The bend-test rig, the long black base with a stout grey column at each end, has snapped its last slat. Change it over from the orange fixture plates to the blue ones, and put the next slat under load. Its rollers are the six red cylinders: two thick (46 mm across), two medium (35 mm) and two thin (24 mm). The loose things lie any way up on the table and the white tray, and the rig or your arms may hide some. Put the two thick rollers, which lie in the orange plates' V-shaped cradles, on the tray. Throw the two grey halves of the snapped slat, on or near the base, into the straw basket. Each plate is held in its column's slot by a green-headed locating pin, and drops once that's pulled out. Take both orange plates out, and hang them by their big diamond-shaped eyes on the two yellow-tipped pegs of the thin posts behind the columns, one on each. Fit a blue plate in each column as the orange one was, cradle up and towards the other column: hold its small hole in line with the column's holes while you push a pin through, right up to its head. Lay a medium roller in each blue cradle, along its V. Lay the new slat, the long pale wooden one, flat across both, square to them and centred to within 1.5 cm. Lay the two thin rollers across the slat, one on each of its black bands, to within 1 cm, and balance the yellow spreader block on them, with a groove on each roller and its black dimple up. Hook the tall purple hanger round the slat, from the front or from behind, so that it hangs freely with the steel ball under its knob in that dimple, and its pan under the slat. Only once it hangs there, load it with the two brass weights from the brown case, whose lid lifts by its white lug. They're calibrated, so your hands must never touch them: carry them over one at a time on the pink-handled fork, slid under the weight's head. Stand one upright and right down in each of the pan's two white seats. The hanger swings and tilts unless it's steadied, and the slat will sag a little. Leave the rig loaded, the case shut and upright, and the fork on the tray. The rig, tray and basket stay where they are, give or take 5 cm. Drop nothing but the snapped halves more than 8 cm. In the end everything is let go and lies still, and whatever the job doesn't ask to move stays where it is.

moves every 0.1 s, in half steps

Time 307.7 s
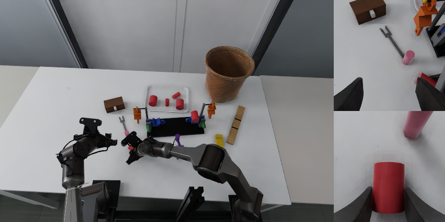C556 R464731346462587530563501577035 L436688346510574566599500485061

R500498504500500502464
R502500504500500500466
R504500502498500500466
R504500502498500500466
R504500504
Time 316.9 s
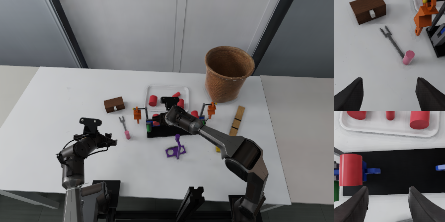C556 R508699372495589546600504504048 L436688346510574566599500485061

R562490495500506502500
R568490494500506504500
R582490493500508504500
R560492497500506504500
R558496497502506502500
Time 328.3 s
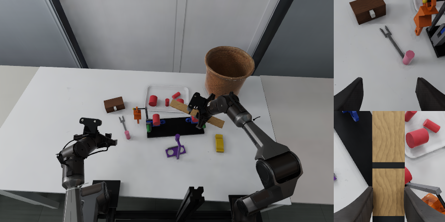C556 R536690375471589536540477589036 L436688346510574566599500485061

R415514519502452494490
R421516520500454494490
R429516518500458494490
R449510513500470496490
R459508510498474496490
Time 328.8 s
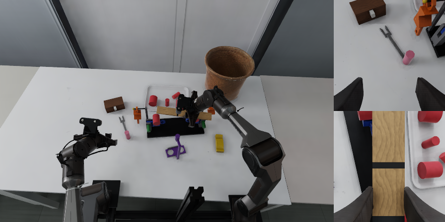C556 R524695378467590526512476596036 L436688346510574566599500485061

R462506510498478498490
R462504510498478498490
R470502506498484500490
R474500503498488500490
R476500503498488500490
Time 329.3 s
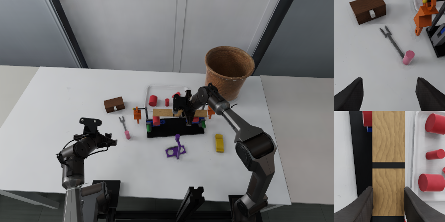C556 R519697380465591521501478597036 L436688346510574566599500485061

R476500505498488498490
R476500503498488498490
R476500503498488498490
R476500503498488498490
R482498503498492500490
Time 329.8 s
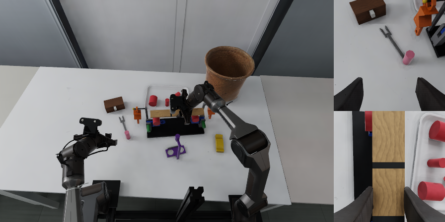C556 R516698381466592518494479598036 L436688346510574566599500485061

R486498501
R490496499
R490494499
R490492499
R490494499
R490494499
R490492499
R490492499
R490494499
R490494499
R490492499
R490494499
R490494499
R490492499
R490494499
R490494499
R490494499
R490494499
R490492499
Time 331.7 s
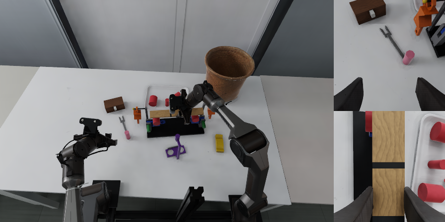C556 R516699381466592517493479598036 L436688346510574566599500485061

R492494498
R494496498
R496498500
hold
hold
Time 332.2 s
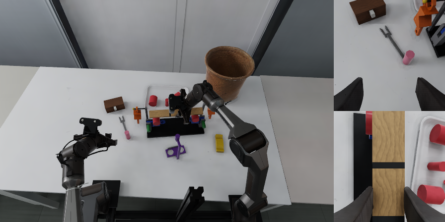C556 R515698381465592517492479598036 L436688346510574566599500485061

hold
R498510500
R500520500
R500526500
R500528502
R500528504
R500526504
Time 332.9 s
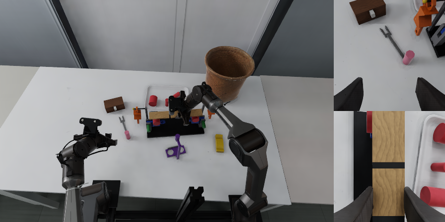C556 R515702381465592516492480598036 L436688346510574566599500485061

R502522502
R502520502
R502520502
R502516502
R502512502
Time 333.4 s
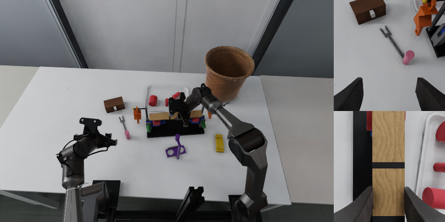C556 R515704381465592516492480598036 L436688346510574566599500485061

R502510502500502498514
R502508502502502498514
R502506502500502498512
R502506502
R504506500
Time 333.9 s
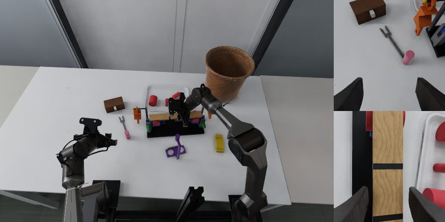C556 R514705381465592516492479598048 L436688346510574566599500485061

R504506500
R504506500
R504506500
R504506500
R504506500
R504506500
R504504500
R504504502
R504506500
R504504500
R504504500
R504504502
R504504500
R504504500
R504504500
R504504500
R504504500
R502504500
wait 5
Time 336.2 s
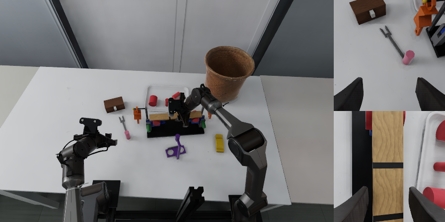C556 R515705381465592517492480598048 L436688346510574566599500485061

R512480495 L513494521494504500478
R522456491 L526488543488510501478
R535450480500508504500 L535476562490510505490
R547446475502518508500 L536470572496510508500
R553452473503524510500 L538466576500510508500
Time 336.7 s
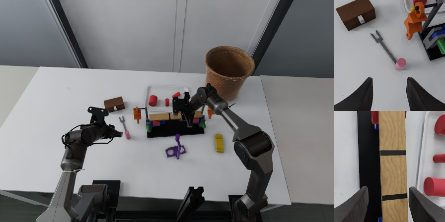C556 R520699378466592518497480598048 L442685354513579560597501478040

R549466475503528512500 L540466576504510508500
R545476476503530514500 L544466576507508510500
R543482478505532514500 L546466576509508510500
R527484486505522510500 L531472554508504508500
R527484486505522512500 L535474552510504505500
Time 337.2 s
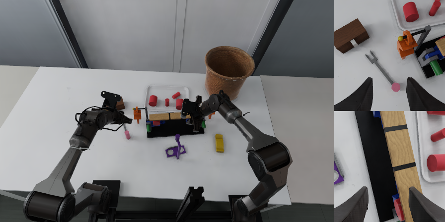C556 R529697372465590525515479597048 L451680367513579560596506472040

R533484482505526512500 L545474556512506503500
R541484478505530514500 L554470567514508505500
R527484488503524510500 L539476552510506503500
R527484488505524512500 L543480552510504503500
R533484484505526512500 L551482555512504501500
